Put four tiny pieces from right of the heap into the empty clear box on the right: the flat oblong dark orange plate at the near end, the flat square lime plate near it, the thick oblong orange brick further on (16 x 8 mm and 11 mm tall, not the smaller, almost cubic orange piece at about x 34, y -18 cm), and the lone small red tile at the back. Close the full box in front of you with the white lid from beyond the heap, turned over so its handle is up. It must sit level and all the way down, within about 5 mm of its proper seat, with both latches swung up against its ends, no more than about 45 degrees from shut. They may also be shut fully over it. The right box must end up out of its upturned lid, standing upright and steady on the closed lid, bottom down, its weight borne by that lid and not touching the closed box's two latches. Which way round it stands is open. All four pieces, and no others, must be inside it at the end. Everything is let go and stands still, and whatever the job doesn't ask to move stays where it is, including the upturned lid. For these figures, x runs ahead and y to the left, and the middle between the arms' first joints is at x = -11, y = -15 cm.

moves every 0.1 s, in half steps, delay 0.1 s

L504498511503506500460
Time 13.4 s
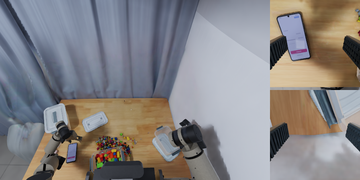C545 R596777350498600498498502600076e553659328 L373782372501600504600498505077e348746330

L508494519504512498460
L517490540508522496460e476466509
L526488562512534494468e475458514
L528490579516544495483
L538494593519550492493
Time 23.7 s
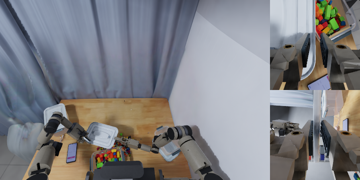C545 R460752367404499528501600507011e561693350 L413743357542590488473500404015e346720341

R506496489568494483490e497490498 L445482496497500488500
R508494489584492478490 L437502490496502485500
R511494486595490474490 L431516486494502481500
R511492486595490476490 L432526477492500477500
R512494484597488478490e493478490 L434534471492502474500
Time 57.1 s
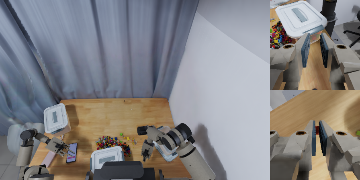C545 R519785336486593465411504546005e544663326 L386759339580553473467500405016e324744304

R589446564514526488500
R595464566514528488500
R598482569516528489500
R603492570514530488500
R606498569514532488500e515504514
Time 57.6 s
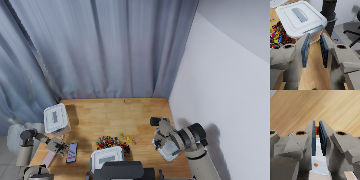C545 R547771356490598482428506569005e554652323 L386759339580553473467500405016e324744304

R596500565514528488500e509510514
R590500560513524490500
R579516552512522491500
R571532546510520493500
R553556532506516495500
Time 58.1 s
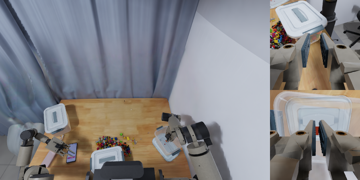C545 R572773373498600496448502585005e559655329 L386759339580553473467500405016e324744304

R536576522504512495500e499552542
R518588509e494558541
R507596500
R501594498
R500590497
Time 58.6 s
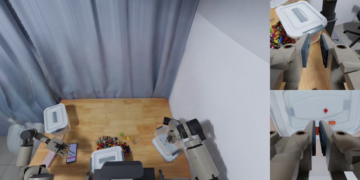C545 R579796378500600500454500589005e560668340 L386759339580553473467500405016e324744304

R501564496
R501538496
R498518499
R498504499
hold
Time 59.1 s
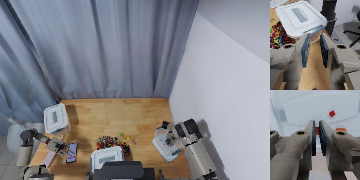C545 R579808377500600499454501589005e561677345 L386759339580553473467500405016e324744304

hold
R500500500500500500514
R500500500500500500509
hold
hold
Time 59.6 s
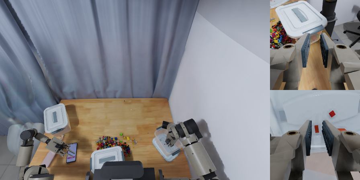C545 R579808377500600499454501589015e561677345 L386759339580553473467500405016e324744304

hold
hold
R500486500
R500472500
R499438502
R499410502
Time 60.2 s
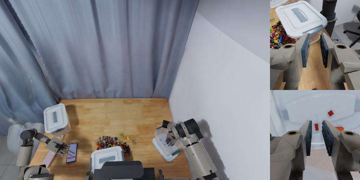C545 R578803377500600499454501589015e561673343 L386759339580553473467500405016e324744304

R499402504
R498400503
R478410499499500504500
R461420496498500509500
R439444492496500512500
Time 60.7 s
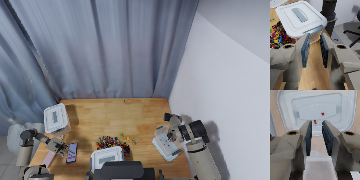C545 R575778376497600497454501589015e559659333 L386759339580553473467500405016e324744304

R420464487493498512500
R403482482491498516500
R393496480490500520500
R385508477489498522500
R375514477488498523500
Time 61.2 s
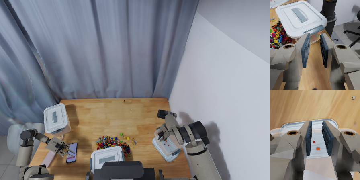C545 R549771371481598489453501588015e557657330 L386759339580553473467500405016e324744304

R376530475488500523500
R379544475489498522500
R389562474488498519500
R400578477488500519500e498568546
R416576479491500516500e503568542
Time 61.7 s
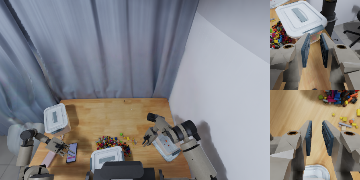C545 R516783365462590479452500588015e553668336 L386759339580553473467500405016e324744304

R429568482490498513500
R452546487494498508500
R474528491496500505500
R488512496
hold
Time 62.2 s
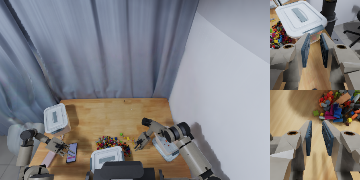C545 R502796362454585474451501587015e552682343 L386759339580553473467500405016e324744304

hold
hold
R488510493500500500485
R474518485500500500485
R458528473500498500495
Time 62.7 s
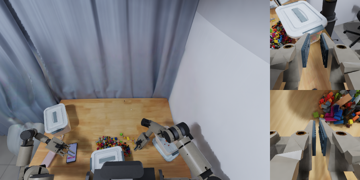C545 R500797361454585474451501587005e552683343 L386759339580553473467500405016e324744304

R445538466
R450536467
R454532471500496500500
R468534479e492532501
R481534486e498530506
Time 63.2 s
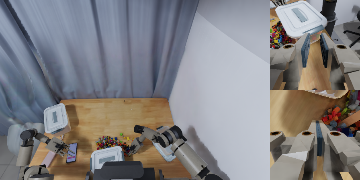C545 R487807353454585473449500586000e544691339 L386759339580553473467500405016e324744304

R487528490
R497524498
R502514501
R503508500
R510504503
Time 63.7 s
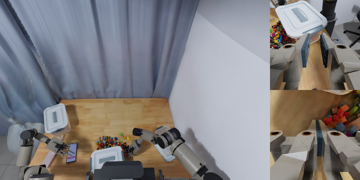C545 R484813352454585473449500586000e544697340 L386759339580553473467500405016e324744304

R517500508
R520500510
R524500511
R526500512
R526500515
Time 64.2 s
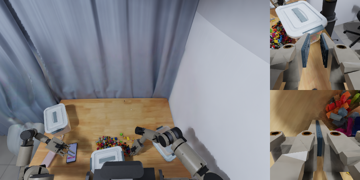C545 R490813354454585473449500586000e547696342 L386759339580553473467500405016e324744304

R523500512
R518500509
R511488506
R503476502
R514474508
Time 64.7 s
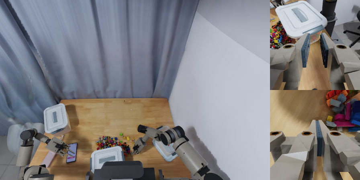C545 R494812357454585473449501586000e550694344 L386759339580553473467500405016e324744304

R526474515
R540480523
R551484528
R540490523
R528494516
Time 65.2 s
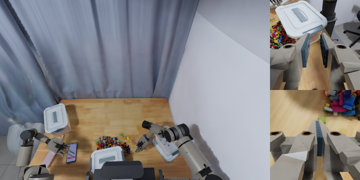C545 R504806361454585473449500586000e555689346 L386759339580553473467500405016e324744304

R514496508
R503500502
hold
hold
R485504496500496500523
R469508492500494500523
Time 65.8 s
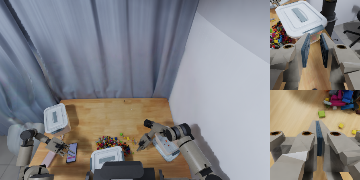C545 R506806363454585472449500586002e556689347 L386759339580553473467500405016e324744304

R461514488500494500517
R458518486500492500500
R470522490500494500500
R482526494500496500500
R491524496
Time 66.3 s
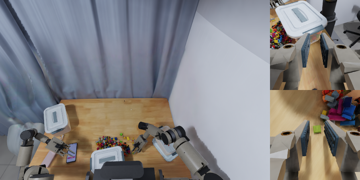C545 R497810360456585470444500583022e551696345 L386759339580553473467500405016e324744304

R500520497
R501510498
hold
hold
hold
R500502500500500500488
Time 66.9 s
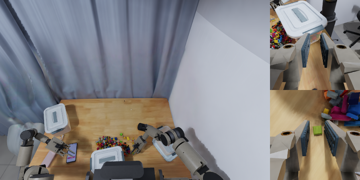C545 R496813360456585470443500582022e550700345 L386759339580553473467500405016e324744304

R500502500500500500488
R500500500500500500492
hold
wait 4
R500486500
R500472500
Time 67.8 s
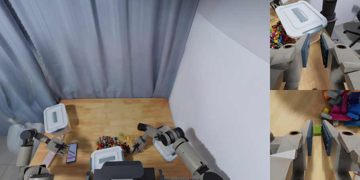C545 R496813360456585470443500582013e550698345 L386759339580553473467500405016e324744304

R508446503500502497500
R516422505499506494500
R528404509499512492500
R539392512498516489500
R554396515499522484500
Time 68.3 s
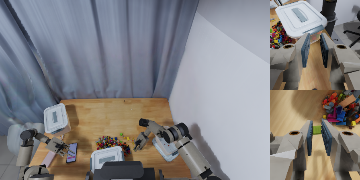C545 R501793361459587471449505586013e551681341 L386759339580553473467500405016e324744304

R567404518500526483500
R586424522502534481500
R602444527501542478500
R610464527502546477500
R615480526504548475500
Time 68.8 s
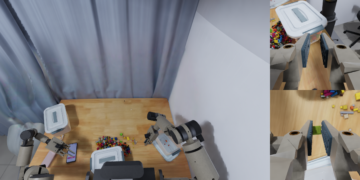C545 R524773366469593483482512598013e555659331 L386759339580553473467500405016e324744304

R620490527502550474500
R621496528504550475500
R612500524505546476500
R602500521503542480500
R590516517502538481500
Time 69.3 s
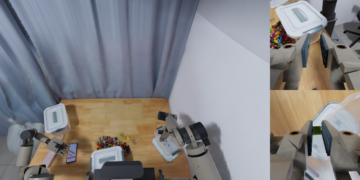C545 R557771373487599497530507595013e556654327 L386759339580553473467500405016e324744304

R581534516502534481500
R559558512501524488500
R540576507500516493500
R520588500498510496500
R506596499
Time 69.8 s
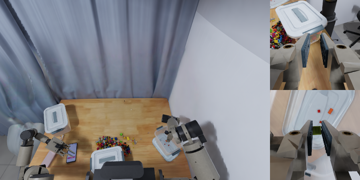C545 R573786377499600500553501585013e556663334 L386759339580553473467500405016e324744304

R502592497
R501588496
R501564496
R501538496
R500518497e511506508
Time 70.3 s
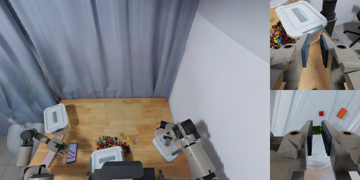C545 R574807377499600499554501584013e557676343 L386759339580553473467500405016e324744304

R498504499e509496504
hold
hold
hold
R500500500500500500514
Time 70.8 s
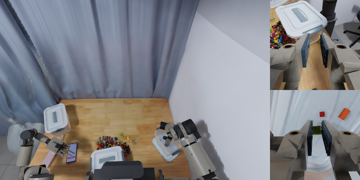C545 R574808377499600499554501584013e559677344 L386759339580553473467500405016e324744304

R500500500501500498514
R500500500500500500510
hold
hold
hold
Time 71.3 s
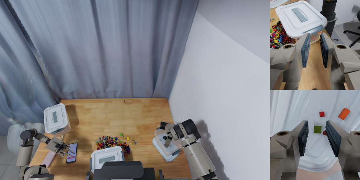C545 R574808377499600499554501584026e559676343 L386759339580553473467500405016e324744304

hold
R500486500
R500474500
R500446500
R500422500
R499410504
R499404504
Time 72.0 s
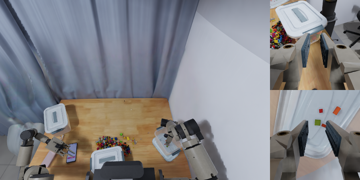C545 R574794377499600499554501584026e558668338 L386759339580553473467500405016e324744304

R493414500503504502500
R485428496506510505500
R468454486512520514500
R453474480516526519500
R448486476514528521500
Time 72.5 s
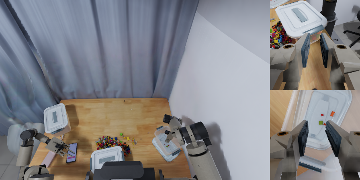C545 R568776374492599506563500578026e558653327 L386759339580553473467500405016e324744304

R446496472516530522500e527456470
R463498480512522517500e529466482
R475498486506514512500
R489500494502506504500
hold
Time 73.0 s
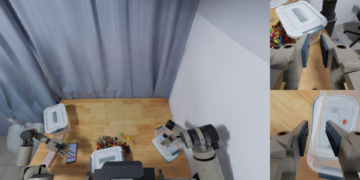C545 R558775369480596520577503564026e562645321 L386759339580553473467500405016e324744304

hold
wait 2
Re475510494
Re448524486
Re442530484
Re439536484
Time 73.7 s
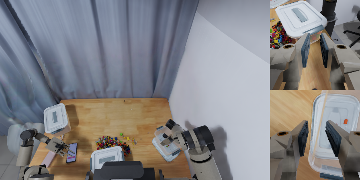C545 R558775369480596519577504563026e557648319 L386759339580553473467500405016e324744304

R499496504e433544482
R497494508e439544482
R493494510
R491492508
R492494507
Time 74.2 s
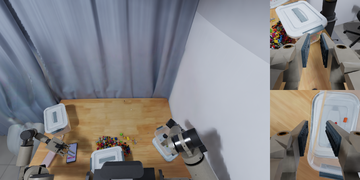C545 R559776369481596519578503563026e547654317 L386759339580553473467500405016e324744304

R495496504
R496498502
hold
hold
hold
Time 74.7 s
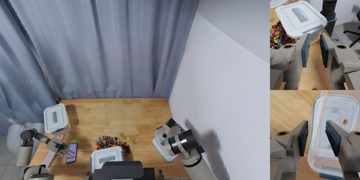C545 R558775369480596519577503563026e545655316 L386759339580553473467500405016e324744304

hold
hold
hold
R500502500506502502500
R500502500510506503500
R499504502519512504500
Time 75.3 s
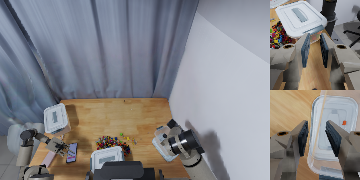C545 R558775370479595522578502563026e545655316 L386759339580553473467500405016e324744304

R498508503530516507500e558454509
R497510500530518510500e566460525
R492508497529518512500
R501516498522516504500
R506524499514510501500e477542528
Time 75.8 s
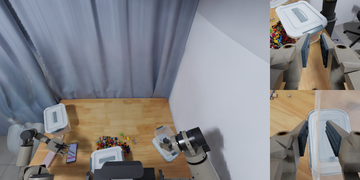C545 R557777371478583551587493549026e551652319 L386759339580553473467500405016e324744304

R501536498506504502500e502542547
R502548497
R501542498
R502534497e517528540
R501518498e521512528
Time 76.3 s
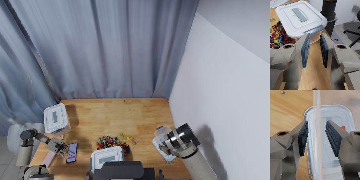C545 R557787371479581555588491546026e547663327 L386759339580553473467500405016e324744304

R498504499
hold
hold
hold
R500500500502500501473
R500500500502500501473
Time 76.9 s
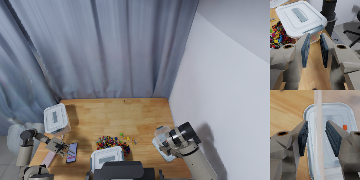C545 R557789371479581555588491546020e549664330 L386759339580553473467500405016e324744304

R501502498501500498486
R500500500500500500490
R500500500500500500490
R500500500500500500490
hold
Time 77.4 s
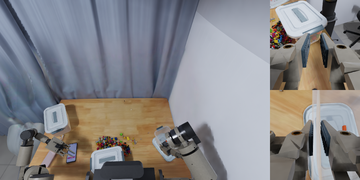C545 R557789371479581555588491546010e549665330 L386759339580553473467500405016e324744304

hold
R500488500
R500474500
R496450499
R491432498e557412460
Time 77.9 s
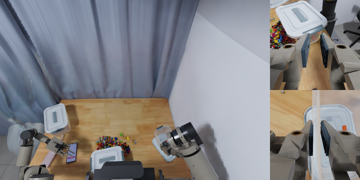C545 R557784370479581555588491546010e551659326 L386759339580553473467500405016e324744304

R474428495e558410446
R457428490
R440422483
R425418476
R413426472503494502490
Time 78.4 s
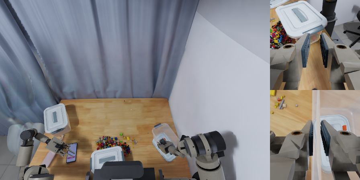C545 R547765366480581554588491546010e562638308 L386759339580553473467500405016e324744304

R405436466503490502490
R399448462502488501490
R396456459502486501490
R395466456500480500490
R394474455500474500490
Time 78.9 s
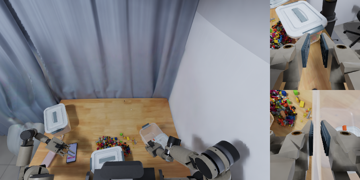C545 R523752356475581553584491553010e565631291 L386759339580553473467500405016e324744304

R393482452502468501490
R394486451502460501490
R396492449500454500490
R394496448500450500490
R397498448500446500490
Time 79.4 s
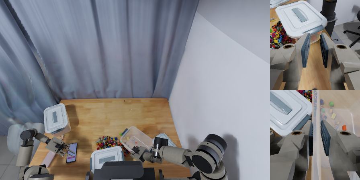C545 R490747341456581539557491582010e564633298 L386759339580553473467500405016e324744304

R400500447500446500490
R406502449500446500490
R410502453499446502490e499572624
R420502457499450502490e496586619
R429502462497454500490
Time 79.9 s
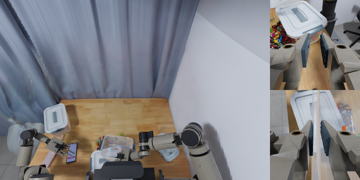C545 R464748327442581512507490599010e562646324 L386759339580553473467500405016e324744304

R447502470497464500490
R460504477499472502490
R471520486500480500490e479536514
R480534493499488502490e478526506
R493534500
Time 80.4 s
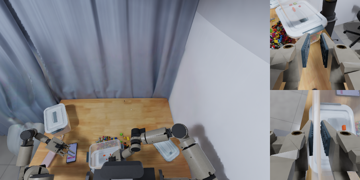C545 R452751320441581494478492597010e558662339 L386759339580553473467500405016e324744304

R499526502
R502518504
R502512504
R500506503
R500502503
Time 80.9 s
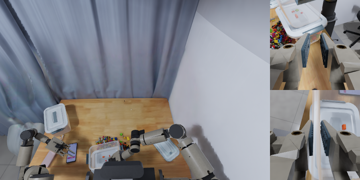C545 R451756319441580493476492597010e556666340 L386759339580553473467500405016e324744304

R502502504
R502502504
R502502504
R502502504
R502502504
R502502504
R502502504
R502502504
R502500504
R502500504
R502502504
R502502504501500498518
R502502504501500498518
R500500503502500501514
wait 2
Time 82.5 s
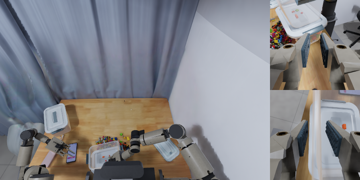C545 R451757319441580493476491597027e556666339 L386759339580553473467500405016e324744304

hold
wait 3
R502490501
R504480501
R507456500
R512436501
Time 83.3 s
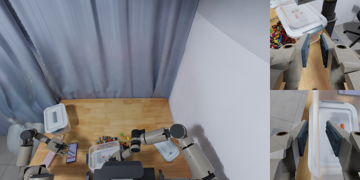C545 R452753320441580493476491597027e558664339 L386759339580553473467500405016e324744304

R514432501
R517432500e528452479
R513452500e520460477
R510474503
R504488501
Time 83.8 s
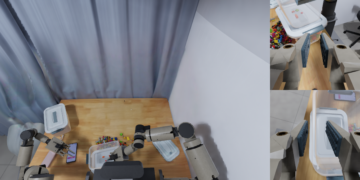C545 R456738320441580493476491597027e564654336 L386759339580553473467500405016e324744304

hold
hold
hold
hold
hold
